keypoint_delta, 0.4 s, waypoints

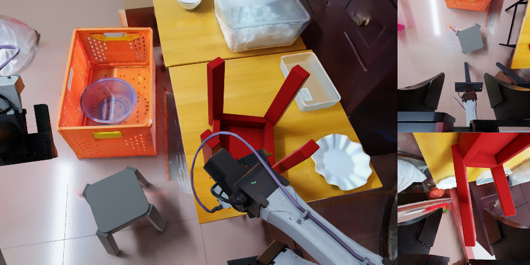R 225 672 254, 44 76 48, -43 -29 85, 87. L -312 543 237, -6 89 45, 99 -2 16, 87. Camera 854, 4 88 48, 100 -5 0

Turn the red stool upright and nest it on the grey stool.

R491549493544456528501487508
